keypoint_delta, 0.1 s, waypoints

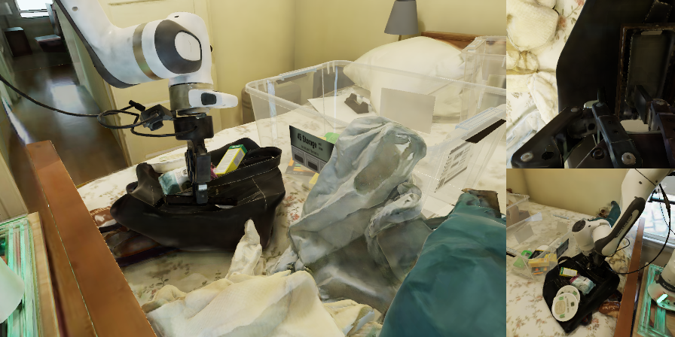R -122 394 582, 3 91 -42, -36 40 84, 32. Camera 520, -2 50 87, 100 4 0

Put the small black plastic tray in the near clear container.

R502503498500499497497503504
